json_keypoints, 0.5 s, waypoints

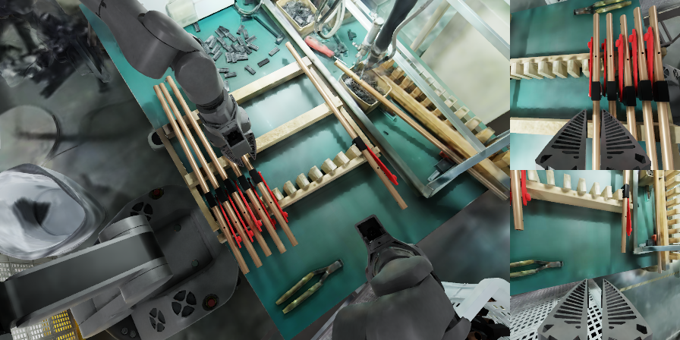R 606 -340 171, 36 -1 -93, 93 -3 36, 26. L 468 29 88, 13 -28 -95, -99 2 -14, 26. Camera 353 -215 850, 15 25 -96, 86 -51 0
{"right": {"points": [562.9, -338.2, 283.5, 584.5, -339.2, 163.3, 627.0, -340.4, 179.5]}, "left": {"points": [452.1, 62.5, 201.7, 445.2, 29.3, 84.3, 490.6, 28.6, 90.8]}}

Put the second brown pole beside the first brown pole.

{"right": {"points": [562.8, -338.3, 283.1, 583.8, -339.3, 162.6, 627.3, -340.4, 179.3]}, "left": {"points": [447.2, 56.1, 179.8, 445.7, 22.6, 62.2, 491.7, 21.1, 71.4]}}
